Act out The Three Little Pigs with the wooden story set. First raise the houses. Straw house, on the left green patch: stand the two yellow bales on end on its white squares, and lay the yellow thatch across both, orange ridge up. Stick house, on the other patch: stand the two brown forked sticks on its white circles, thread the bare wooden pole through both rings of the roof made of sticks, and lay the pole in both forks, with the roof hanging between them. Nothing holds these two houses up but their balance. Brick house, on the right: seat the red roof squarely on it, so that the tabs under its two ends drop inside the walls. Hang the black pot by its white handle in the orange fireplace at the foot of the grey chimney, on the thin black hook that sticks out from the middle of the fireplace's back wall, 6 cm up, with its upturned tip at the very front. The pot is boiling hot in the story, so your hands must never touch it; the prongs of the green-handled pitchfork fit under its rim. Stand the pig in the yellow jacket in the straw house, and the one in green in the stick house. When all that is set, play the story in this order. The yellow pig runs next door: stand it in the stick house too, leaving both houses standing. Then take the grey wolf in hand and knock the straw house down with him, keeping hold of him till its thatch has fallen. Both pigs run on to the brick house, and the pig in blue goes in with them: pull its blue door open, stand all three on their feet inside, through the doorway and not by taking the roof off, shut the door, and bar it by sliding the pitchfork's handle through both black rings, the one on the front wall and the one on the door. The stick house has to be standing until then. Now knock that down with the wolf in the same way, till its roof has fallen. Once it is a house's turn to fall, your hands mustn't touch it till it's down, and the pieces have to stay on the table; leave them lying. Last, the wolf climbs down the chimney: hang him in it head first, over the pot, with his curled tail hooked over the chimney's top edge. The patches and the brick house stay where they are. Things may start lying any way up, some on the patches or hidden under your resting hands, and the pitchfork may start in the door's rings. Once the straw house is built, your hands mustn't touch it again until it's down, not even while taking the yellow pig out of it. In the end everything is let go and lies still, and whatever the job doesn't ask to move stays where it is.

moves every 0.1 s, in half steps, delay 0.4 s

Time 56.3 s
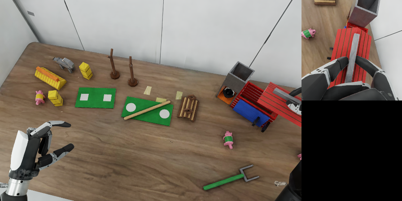C562 R607645331465585540550480584010e571653244 L445643298589526537490431571050e409673198

R485510522
R490506521
R488508521e475496518
R486506520e474496520
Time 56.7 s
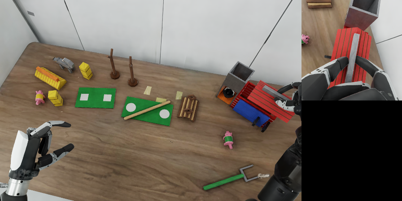C562 R601651338463584540550482585010e565653248 L445643298589526537490431571050e409673198

R486504518
R490502517
R493502516
R493504514
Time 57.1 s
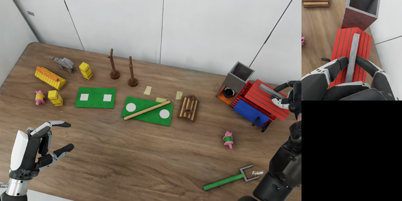C562 R600654341465585540550481584010e563653250 L445643298589526537490431571050e409673198

R494500512
R497498507
R499494504
R501494504e490498509
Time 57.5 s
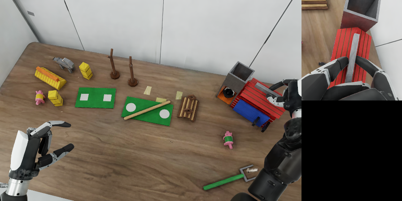C562 R599655343464584540551481584010e560653251 L445643298589526537490431571050e409673198

R499494504
R497494505
R499496502
hold
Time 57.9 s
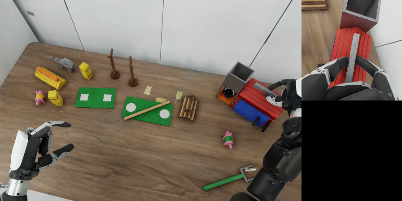C562 R598656344465585540550481584010e560653252 L445643298589526537490431571050e409673198

hold
hold
hold
hold
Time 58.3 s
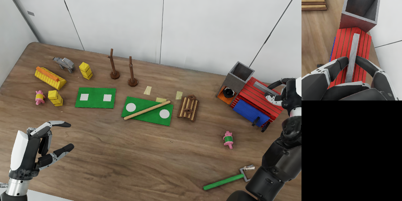C562 R598655344464584541550481584010e559653253 L445643298589526537490431571050e409673198

R502508500501500498495
R502514500503502497495
R501524498
R501532496
R496524491
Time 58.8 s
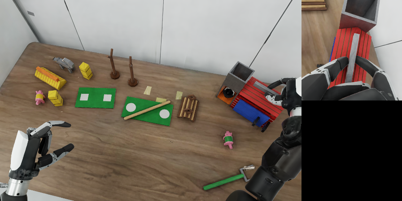C562 R598654345465584541550479584010e558653253 L445643298589526537490431571050e409673198

R492516485
R493510489
R499508494497500503495
R501510496495500505495
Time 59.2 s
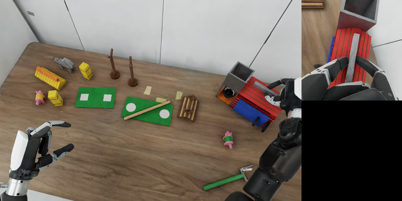C562 R598657345466584543551478583010e558654252 L445643298589526537490431571050e409673198

R501510498493500506495
R504510499493500506495
R502508501493500506495
R502510500493500506495
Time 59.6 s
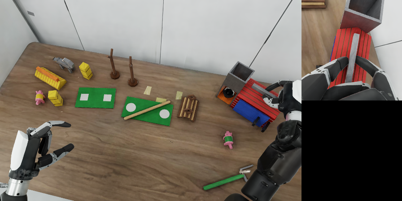C562 R597658344466584542550478584010e557655251 L445643298589526537490431571050e409673198

R504508499491500506495
R504508499491500506495
R504510499491500506495e499486515
R504510499493500506495e497488515
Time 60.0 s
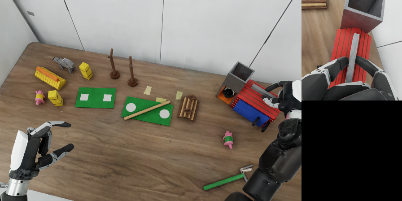C562 R597659344464584540551482584010e558653252 L445643298589526537490431571050e409673198

R500506502494500508495
R502506501493500506495
R500506500495500505495
R500506498
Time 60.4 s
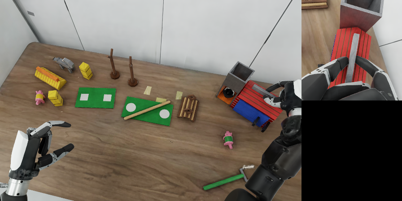C562 R599659344461585536552487585010e558651254 L445643298589526537490431571050e409673198

R501506498
R500506498
R500504498
R500504498
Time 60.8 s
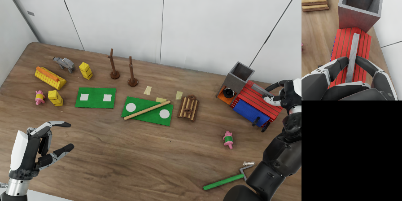C562 R598660345459584535552490585010e558650256 L445643298589526537490431571050e409673198

R500504498
R500504498
R500504498
hold
